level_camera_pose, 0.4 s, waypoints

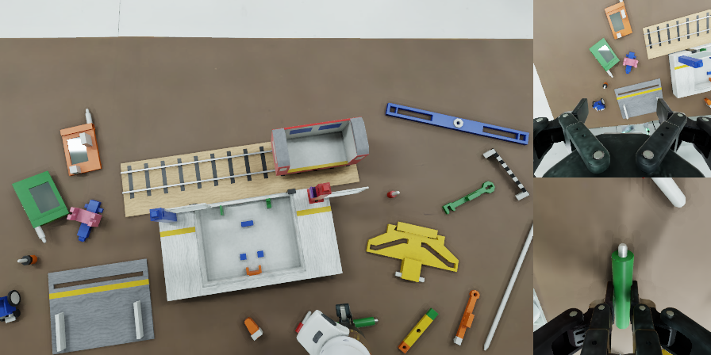R 194 858 -203, 25 97 4, -14 -1 99, 17. L -444 446 56, 2 100 -4, 99 -2 -10, 87. Camera 873, 1 99 15, 100 -1 0
R548714199525597504486499599017 L389612264502600496599498490087

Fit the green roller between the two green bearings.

R548709200525597504486499599000
